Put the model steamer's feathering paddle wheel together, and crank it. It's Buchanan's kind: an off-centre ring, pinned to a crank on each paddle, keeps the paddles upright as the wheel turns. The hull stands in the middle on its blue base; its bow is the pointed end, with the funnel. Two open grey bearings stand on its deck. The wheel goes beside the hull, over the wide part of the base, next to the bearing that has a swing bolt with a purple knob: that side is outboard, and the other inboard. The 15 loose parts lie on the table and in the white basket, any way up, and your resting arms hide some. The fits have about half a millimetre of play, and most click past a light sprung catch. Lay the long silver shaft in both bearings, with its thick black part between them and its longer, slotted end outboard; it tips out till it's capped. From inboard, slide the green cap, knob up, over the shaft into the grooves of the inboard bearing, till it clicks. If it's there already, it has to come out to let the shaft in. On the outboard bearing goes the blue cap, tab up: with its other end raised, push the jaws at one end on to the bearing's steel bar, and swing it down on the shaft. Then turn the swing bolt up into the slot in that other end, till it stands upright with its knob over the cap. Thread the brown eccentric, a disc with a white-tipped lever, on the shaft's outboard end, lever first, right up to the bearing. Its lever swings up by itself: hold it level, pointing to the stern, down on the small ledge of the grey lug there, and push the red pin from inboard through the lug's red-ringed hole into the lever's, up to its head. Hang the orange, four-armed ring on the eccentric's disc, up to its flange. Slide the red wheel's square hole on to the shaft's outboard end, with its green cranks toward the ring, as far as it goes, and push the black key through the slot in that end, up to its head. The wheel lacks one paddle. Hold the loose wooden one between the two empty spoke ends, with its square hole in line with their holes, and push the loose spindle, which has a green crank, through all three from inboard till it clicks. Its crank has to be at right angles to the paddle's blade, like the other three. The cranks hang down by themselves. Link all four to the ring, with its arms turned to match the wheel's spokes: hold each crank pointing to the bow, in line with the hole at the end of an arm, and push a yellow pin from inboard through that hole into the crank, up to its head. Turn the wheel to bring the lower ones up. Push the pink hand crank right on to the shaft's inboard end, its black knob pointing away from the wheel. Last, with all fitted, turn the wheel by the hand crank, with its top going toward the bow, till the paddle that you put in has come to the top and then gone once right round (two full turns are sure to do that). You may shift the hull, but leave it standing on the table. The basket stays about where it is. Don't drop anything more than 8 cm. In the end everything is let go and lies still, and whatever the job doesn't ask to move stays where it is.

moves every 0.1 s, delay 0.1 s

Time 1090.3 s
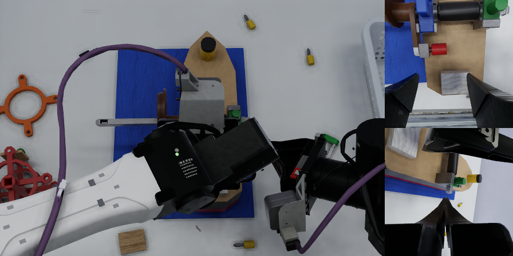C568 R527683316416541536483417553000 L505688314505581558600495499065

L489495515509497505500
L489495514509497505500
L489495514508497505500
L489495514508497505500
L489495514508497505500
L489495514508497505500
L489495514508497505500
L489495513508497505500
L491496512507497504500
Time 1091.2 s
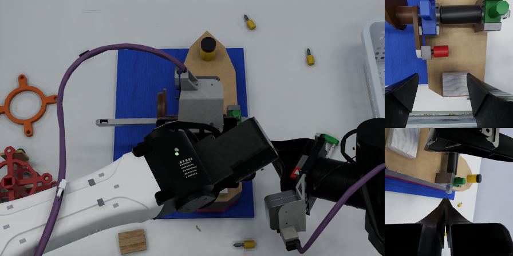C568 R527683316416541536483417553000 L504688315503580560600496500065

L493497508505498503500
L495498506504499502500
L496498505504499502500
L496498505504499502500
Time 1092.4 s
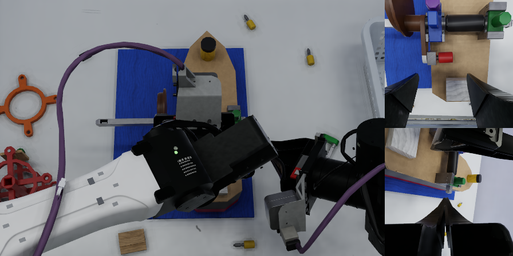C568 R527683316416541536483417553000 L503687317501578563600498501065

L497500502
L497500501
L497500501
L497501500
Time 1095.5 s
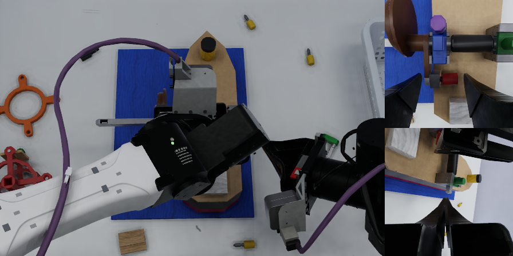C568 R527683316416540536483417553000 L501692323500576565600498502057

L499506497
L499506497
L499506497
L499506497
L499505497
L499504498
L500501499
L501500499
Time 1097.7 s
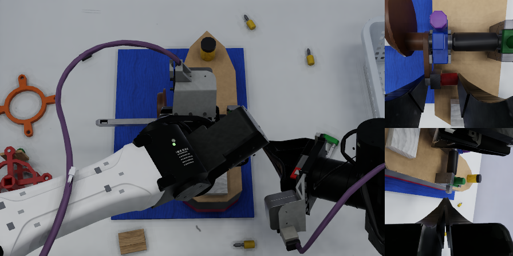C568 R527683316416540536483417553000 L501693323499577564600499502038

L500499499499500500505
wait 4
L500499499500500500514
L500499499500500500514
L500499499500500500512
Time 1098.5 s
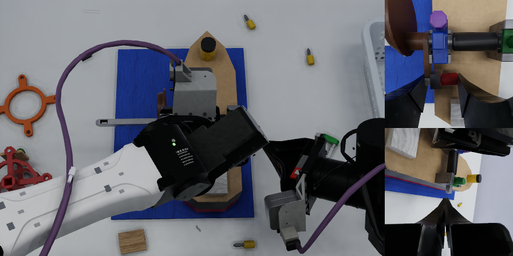C568 R527683316416540536483417553000 L501693322499577564600500502045

L501498500
L501498501
L501498501
L502498501
L503491499
L503484496
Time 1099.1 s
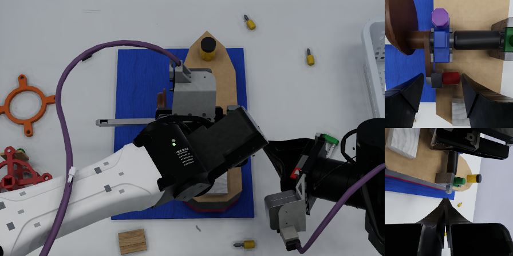C568 R527683316416540536483417553000 L500693322499577564600500502051

L504478494
L505474493
L501475494501498497500
L496477496501496496500
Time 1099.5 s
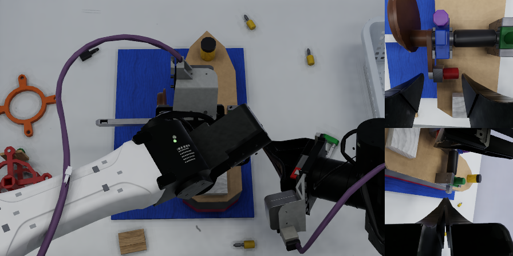C568 R527683316416540536483417553000 L501690321498578563600502501051

L488477498500493494495
L481475501499489491495
L471472505498484487490
L461473507496480486490
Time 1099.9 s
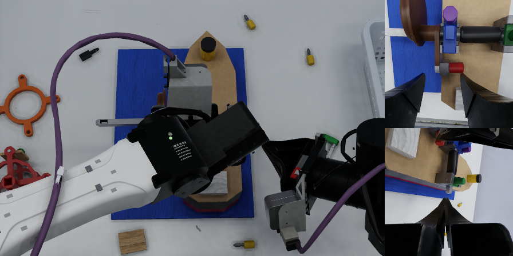C568 R527683316416540536483417553000 L496687321496580560600499508046

L457478507495478484490
L455486505493477485493
L453495503492477486500
L453501502491477486500
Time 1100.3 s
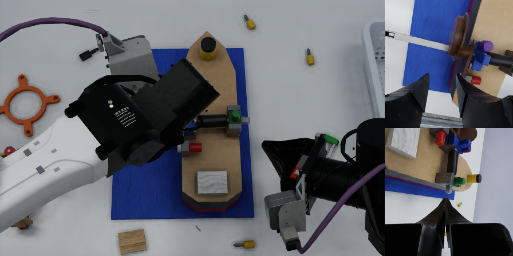C568 R527683316416540536483417553000 L484681326494583556595488528035

L468502498493484490500
L470502499493485489500
L471503501494484489500
L475503501495486490500
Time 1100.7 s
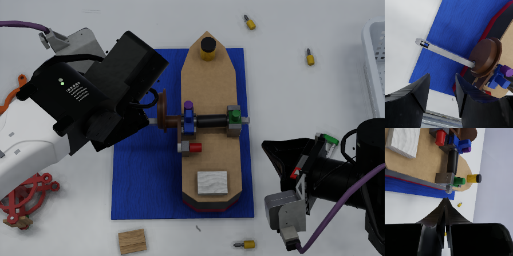C568 R527683316416540536483417553000 L471682328492588546586483549034

L469504503495484490500
L469505503494484489500
L474504501495487491500
L470506504495485491500
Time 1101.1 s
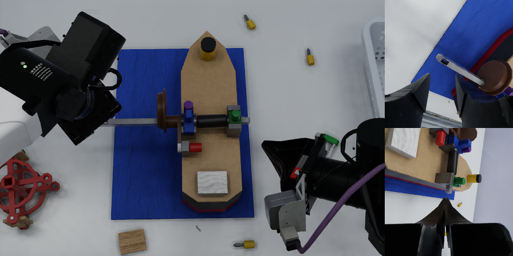C568 R527683316416540536483417553000 L462684331491591540576481562034

L471508504495485490500
L475508503495487491500
L470510506495485490500
L470511507494485490500
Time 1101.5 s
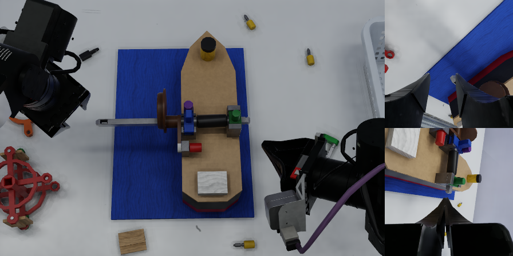C568 R527683316416540536483417553000 L451686334492594533564479574034

L475512506494487491500
L472516508493486491500
L472516509493486490500
L476512508495487490500
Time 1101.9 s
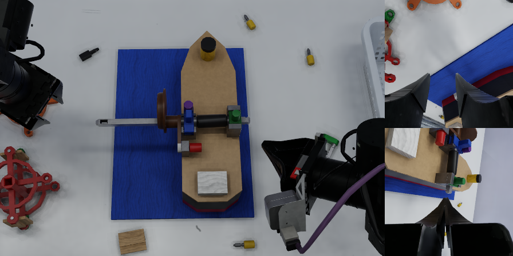C568 R527683316416540536483417553000 L440690337495597525548481585034

L472511511495485490500
L472508513496484489500
L478505513498487490500
L474506513497485490500
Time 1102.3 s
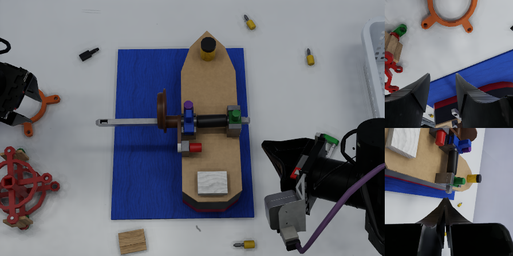C568 R527683316416540536483417553000 L430695339499598518534484593034

L473506512496484489500
L471506514496482488500
L469508513495481488500
L474508508495482488500
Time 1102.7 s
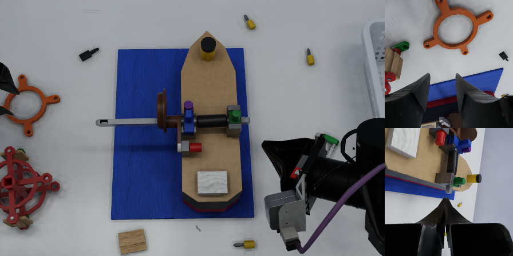C568 R527683316416540536483417553000 L418699344506599512514487598034

L479505507495483488500
L483503507496484489500
L485503506496484490500
L488503505496485491500
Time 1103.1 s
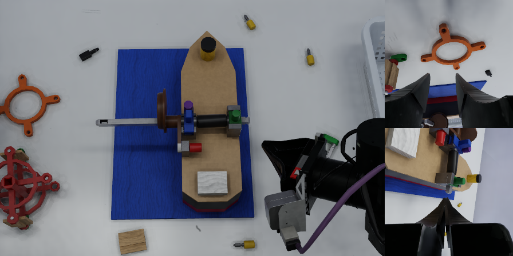C568 R527683316416540536483417553000 L410702346512599509499491600034

L490502504496486491500
L492502504496488492500
L493501504497489493500
L495502502497490493500
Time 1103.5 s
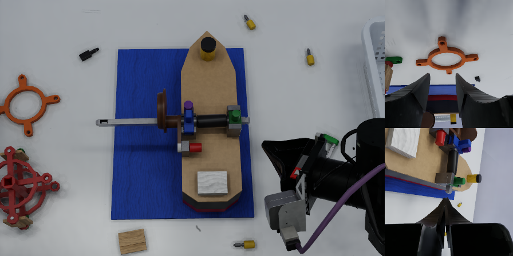C568 R527683316416540536483417553000 L406704347517598507486495599034

L497502502497491494500
L500504502498492495500
L501505502498494496500
L503504502499495496500
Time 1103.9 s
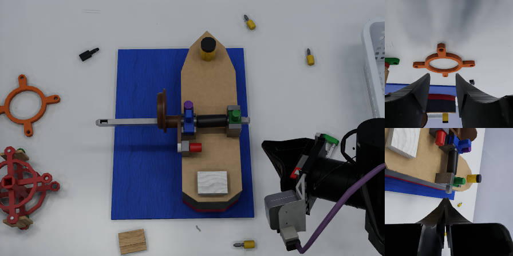C568 R527683316416540536483417553000 L404706347520598506480499598034

L504506502500496497500
L505507502500497498500
L506508502500498498500
L506509500
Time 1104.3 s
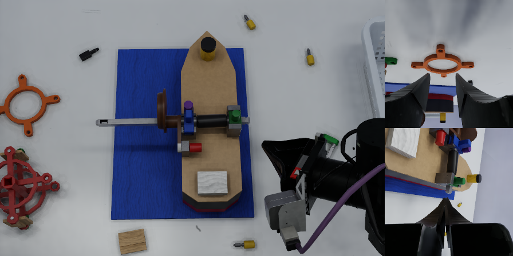C568 R527683316416540536483417553000 L404707348521598506478499597034

L507510499499499497500
L508509498498499497500
L508507497498499497500
L507505497499499498500
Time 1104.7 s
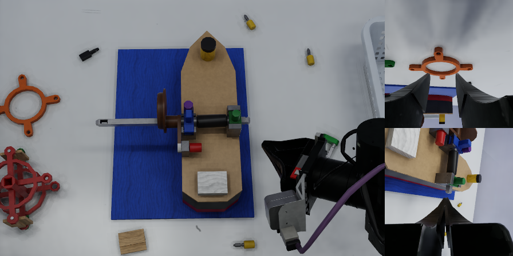C568 R527683316416540536483417553000 L404709348521598506477499597034

L507504497
L507504497
L507503498
L507502498
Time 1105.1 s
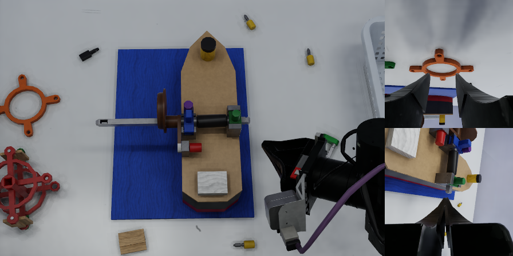C568 R527683316416540536483417553000 L404710348521598506477499597034

L507501498
L506500499
L506500499
L506500499
L506500499
L506500499
L506500499
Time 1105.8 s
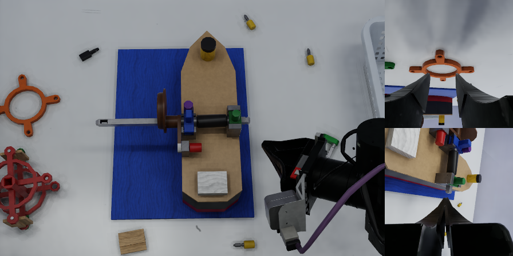C568 R527683316416540536483417553000 L405710348522597506477500597034

L504499499
L502498500
L500498501
L500497501
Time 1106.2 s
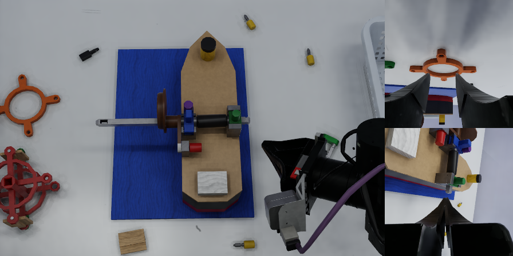C568 R527683316416540536483417553000 L406710348523597505476500597034

L500498501
L500498500
L500498500
L500498500
L500498500
L500497500
L500497500
L501504500
L503509500502499499500
L503509500
L503509502
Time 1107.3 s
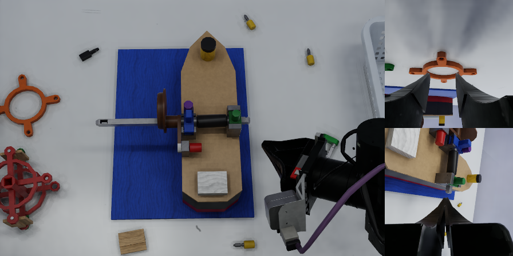C568 R527683316416540536483417553000 L407713347523597505476501597034

L501507505504500500500
L501508505504500500500
L501506503503500500500
L501505503
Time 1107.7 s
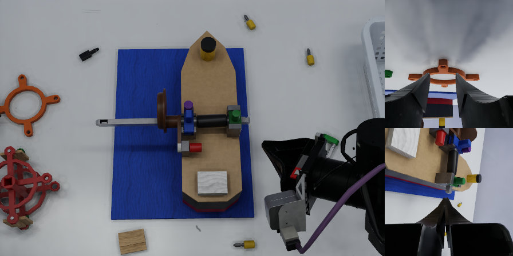C568 R527683316416540536483417553000 L407716347524597507476499597034

L501505503503500500500
L502507502503500499500
L503507501503499499500
L501504503
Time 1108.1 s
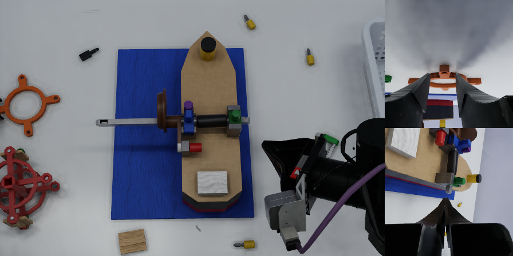C568 R527683316416540536483417553000 L408718346525597508475499597034

L500501504
L499498505
L499498503
L499498502
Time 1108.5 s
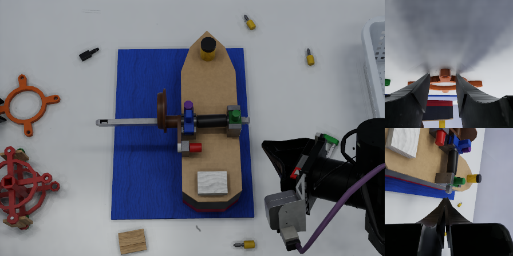C568 R527683316416540536483417553000 L408719347525596509475498597034

L499498501
L499498501
L499498501
L500498501
L499498501
L500498501
L499498501
L499498501
L499498501
L499498501501500500466
L499498501501500500466
L500498501501500500478
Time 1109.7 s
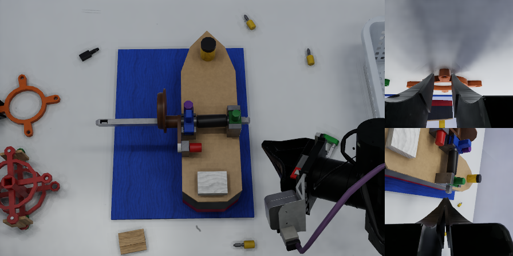C568 R527683316416540536483417553000 L408719347525596509475497597018

L500498501501500500487
L499498501500500500487
L499498501500500500487
L499498501
L499498501
L499498501
L499498502
L499498502
L499498502
L499498502
L499498502
L499498502
L499498502
L499498502
L499498502
L499498502
L499491501
L500485500
L500479500
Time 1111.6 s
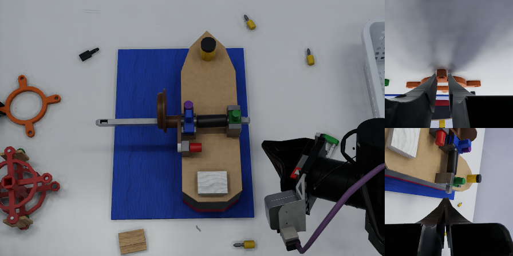C568 R527683316416540536483417553000 L408719347526596509475497597014

L500475499
L500474498501502502490
L500476497502503503490
L500479496504505505490
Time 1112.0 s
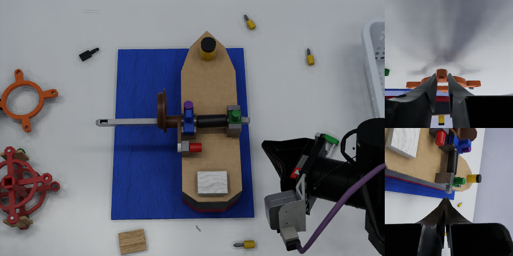C568 R527683316416540536483417553000 L408714348525596511475496597014

L500480496505508508490
L500480496508512511490
L500481495511515514490
L500483494512517516490
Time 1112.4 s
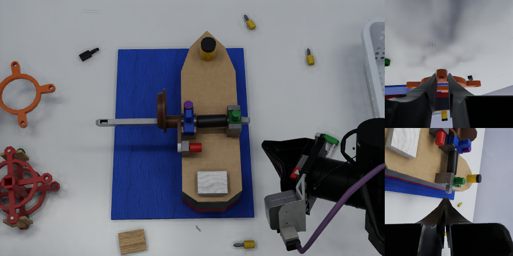C568 R527683316416540536483417553000 L408707348521596516480488597014

L501487493513519517490
L499489496514520518490
L499491498515520518490
L499491500515520518490
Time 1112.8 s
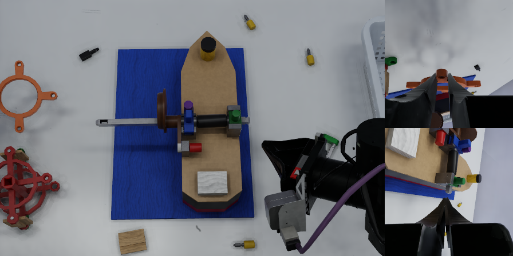C568 R527683316416540536483417553000 L411701347513596526497474597014

L499491502516520518490
L500491503516521519490
L501491504516521519490
L501491504517521519490
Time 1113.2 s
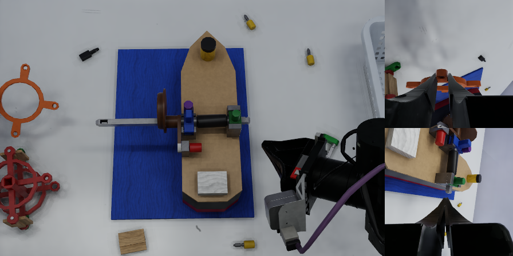C568 R527683316416540536483417553000 L413697346507592538517461590014

L502491505517521519490
L502492505517521519490
L503491506517522519490
L504491507517522519490
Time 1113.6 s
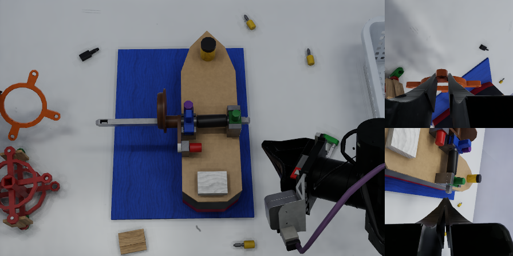C568 R527683316416540536483417553000 L416693345504586550539452579014

L505491506518521519490
L506491506518522519490
L507490506518522519490
L507489507518522519490
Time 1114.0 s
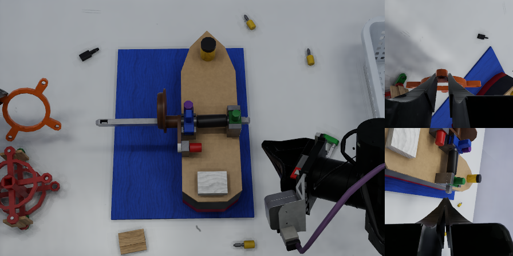C568 R527683316416540536483417553000 L419691344505578562562449560014

L508490507518522518490
L510490506518522518490
L511490506518523517490
L512490506518522517490
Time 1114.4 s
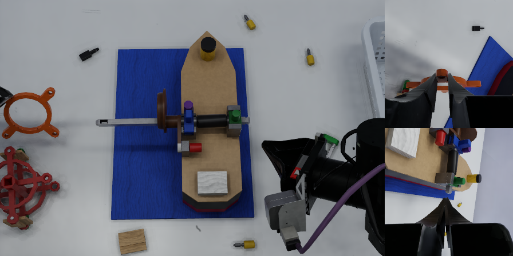C568 R527683316416540536483417553000 L423689344507571570576451543014

L511491506517520515490
L509492506515518514490
L508492506514516513490
L508492506514515512490
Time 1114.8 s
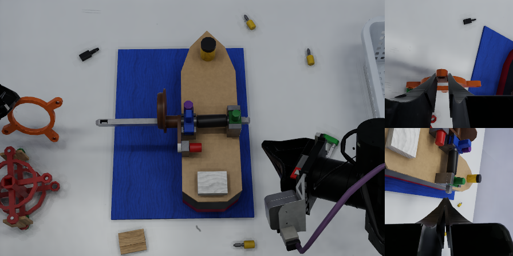C568 R527683316416540536483417553000 L426687343513564576587456523014

L509493505514515512490
L508494504512513510490
L505494506510510508490
L502495507508506506490
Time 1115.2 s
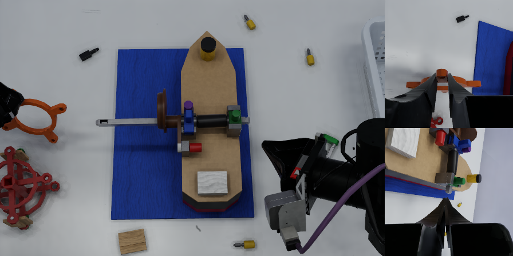C568 R527683316416540536483417553000 L429686342517559579591461510014

L501497507507504504490
L500498506506503504490
L500499505505503503490
L500499505505503503490
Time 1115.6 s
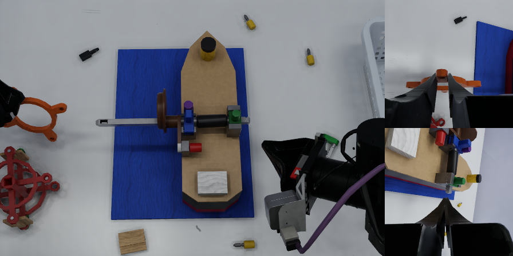C568 R527683316416540536483417553000 L429685342518558580592462507014

L500498505505503503490
L500498505505502503490
L500499505505502503490
L500498505505502503490
L500498505505502503490
L500499505505502503490
L500498505505502503490
L505497503509508507490
L510495501512513510490
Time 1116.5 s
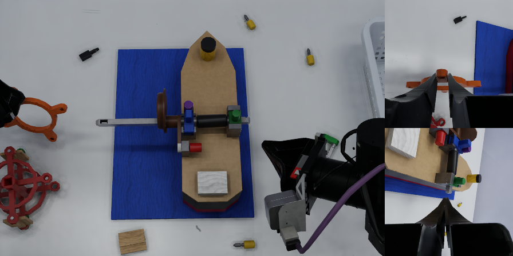C568 R527683316416540536483417553000 L429685342518558580592462506014

L514493500516519514490
L516491500518521516490
L516490501519522517490
L517490500520522517490
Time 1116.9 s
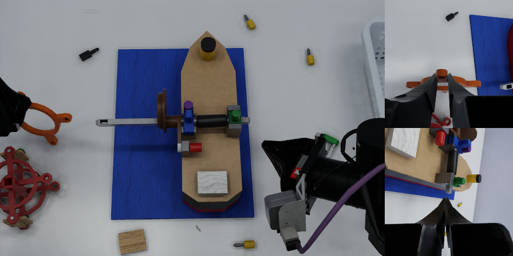C568 R527683316416540536483417553000 L434685340526552582595472487014

L517490500520523517490
L517491499520523517490
L517490499520523517490
L518491498521523517490
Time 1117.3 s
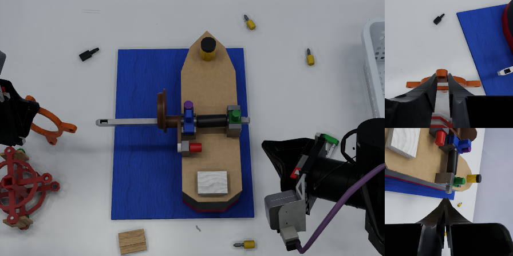C568 R527683316416540536483417553000 L438683337536545582593487466014

L519491497521523517490
L519492496521523517490
L519492495521522517490
L519492495522522517490
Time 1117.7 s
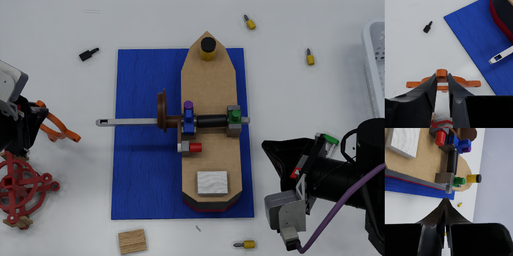C568 R527683316416540536483417553000 L443682335546539580586502449014

L519492494522522516490
L519492493522522516490
L518493493522522515490
L519494492522522515490
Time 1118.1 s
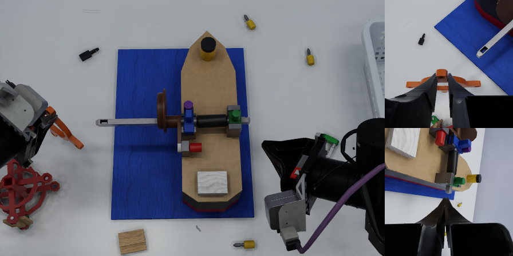C568 R527683316416540536483417553000 L448681331558533575571523434014

L518495491521520514490
L517495491520520513490
L516495491519518512490
L515495492519517511490
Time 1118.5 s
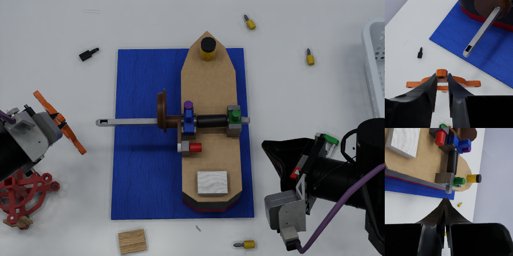C568 R527683316416540536483417553000 L452680328566529569558538428014

L514498491517516510490
L513499491517515510490
L512499492516514509490
L511500492515513508490
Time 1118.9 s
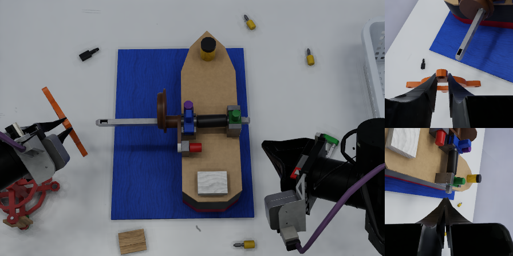C568 R527683316416540536483417553000 L455680324574526563543553427014

L511500493513512507490
L510500493512511506490
L509501494511510506490
L508503494510509505490
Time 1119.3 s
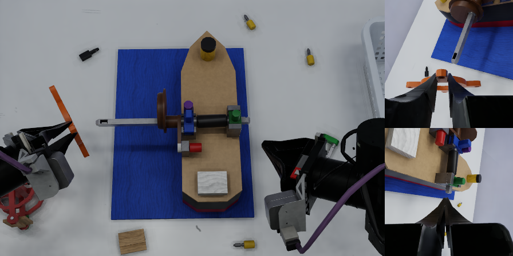C568 R527683316416540536483417553000 L457679323577525559535560428014

L507505495508508504490
L506506495507507504490
L505506497506506503490
L504506498506505502490
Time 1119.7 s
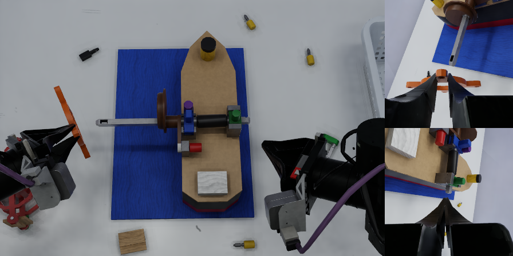C568 R527683316416540536483417553000 L458679321580524556530565430014

L503506498504504502490
L503505499504503501490
L502503500504502501490
L502503500504502501490
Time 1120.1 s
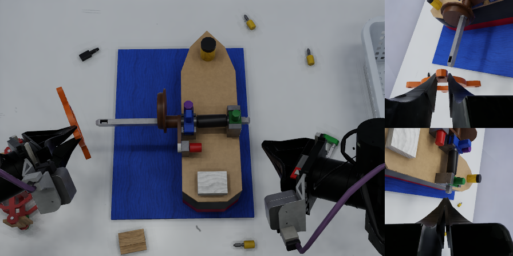C568 R527683316416540536483417553000 L459680321581524554528566430014

L502503500503502501490
L502503500503502501490
L502504500503502501490
L502503500503502501490
L502503500503502501490
L502503500503502501490
L502504500503502501490
L502504500503502501490
L502503500503502501490
